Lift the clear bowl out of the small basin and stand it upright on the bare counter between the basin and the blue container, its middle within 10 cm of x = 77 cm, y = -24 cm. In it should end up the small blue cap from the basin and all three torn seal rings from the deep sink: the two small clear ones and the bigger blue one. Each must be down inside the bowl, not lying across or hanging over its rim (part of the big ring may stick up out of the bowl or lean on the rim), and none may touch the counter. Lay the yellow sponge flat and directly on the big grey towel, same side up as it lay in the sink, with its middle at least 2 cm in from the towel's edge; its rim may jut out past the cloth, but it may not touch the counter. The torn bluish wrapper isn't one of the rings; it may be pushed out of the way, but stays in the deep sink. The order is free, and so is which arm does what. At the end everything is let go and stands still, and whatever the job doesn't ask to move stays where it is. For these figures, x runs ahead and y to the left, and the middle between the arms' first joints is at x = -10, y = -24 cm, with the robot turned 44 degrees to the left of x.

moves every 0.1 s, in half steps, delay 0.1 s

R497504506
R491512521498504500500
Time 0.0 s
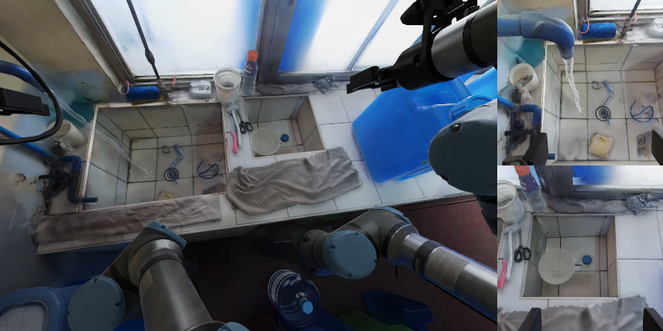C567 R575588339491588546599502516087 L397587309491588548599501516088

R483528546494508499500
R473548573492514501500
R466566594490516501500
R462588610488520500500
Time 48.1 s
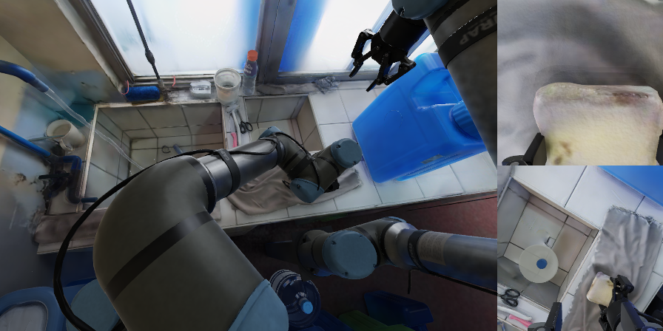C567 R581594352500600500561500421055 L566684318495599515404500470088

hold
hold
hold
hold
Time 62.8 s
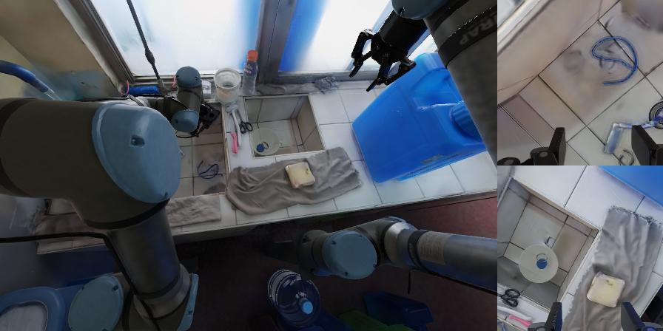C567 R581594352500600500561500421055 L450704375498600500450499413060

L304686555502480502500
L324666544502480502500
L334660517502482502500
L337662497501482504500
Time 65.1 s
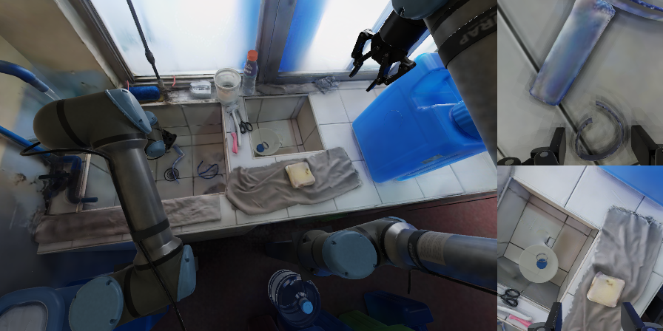C567 R581594352500600500561500421055 L397764380495600502466500406045

L500502498498500500460
L500502498498500500460
L500502498500500500460
L500502498500500500460
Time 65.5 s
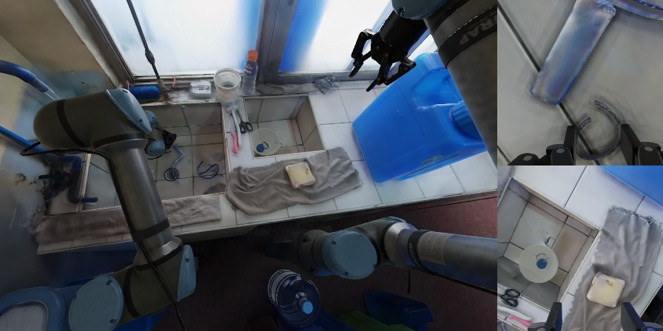C567 R581594352500600500561500421055 L397764380495600502466500406041

hold
hold
hold
hold
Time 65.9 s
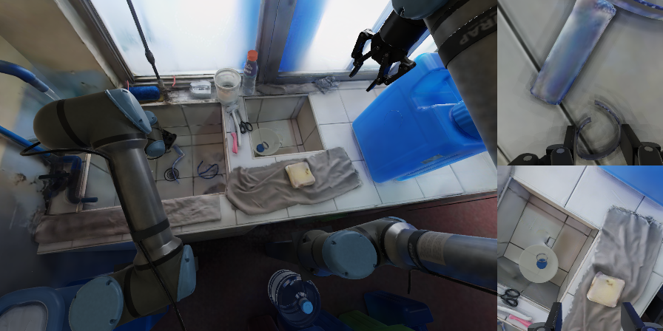C567 R581594352500600500561500421055 L397764380495600502466500406041

L500486498
L500460498
L500446500
L500460502
L500486502
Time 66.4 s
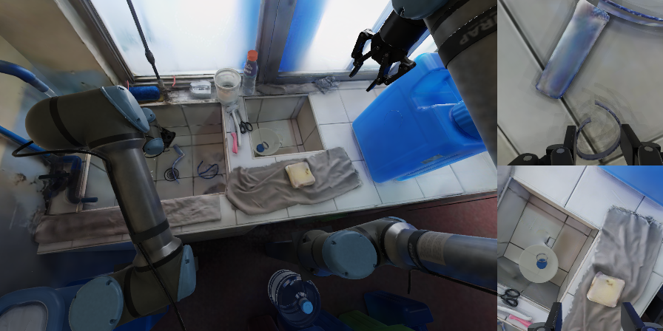C567 R581594352500600500561500421055 L397758380495600501466500406041

hold
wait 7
L517478507
L568428522502504500490
L639358532502508500490
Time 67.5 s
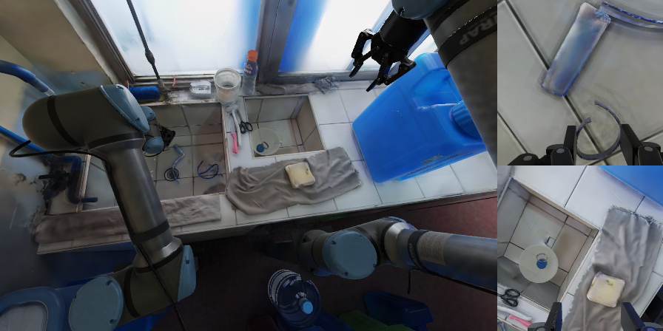C567 R581594352500600500561500421055 L400753381495600502466500406041

L708294526502514498490
L650352509500510498490
L674334484500510498490
L703312454500510498490
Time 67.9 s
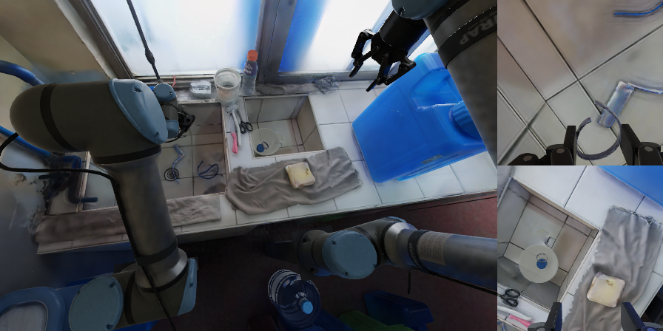C567 R581594352500600500561500421055 L429725385496600503460501408041

L680332457500510500490
L663348434500510498490
L656354411500510498490
L639370421500508498490
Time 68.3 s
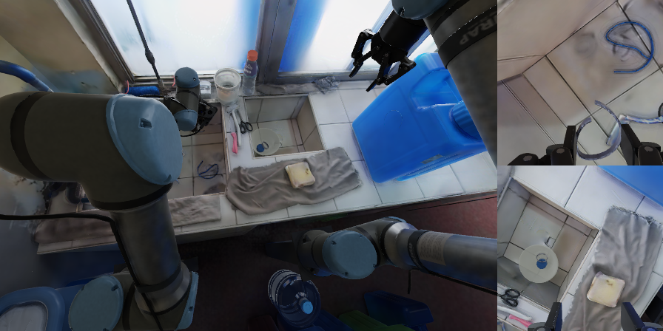C567 R581594352500600500561500421055 L465690373498600504453503412041

L595408431500506500490
L560446450
L550452459
L510492487
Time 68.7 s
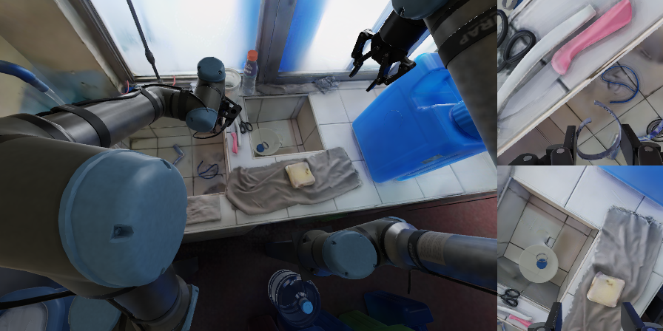C567 R581594352500600500561500421055 L480676363498600505451503413041

L499504496
L499504496
L498502498
hold
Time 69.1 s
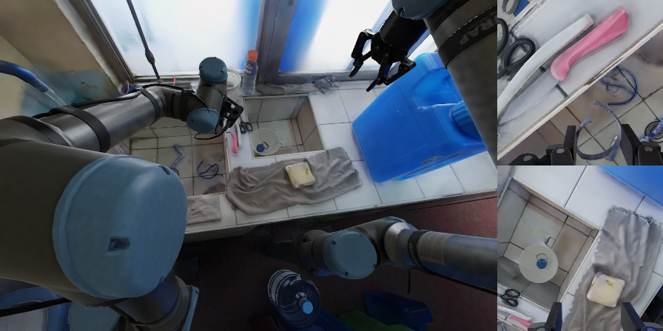C567 R581594352500600500561500421055 L479677363498600505451503413041

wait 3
L524500514502500498490
L593496544507496497490
L680494572513492492490
L744496577516488488490
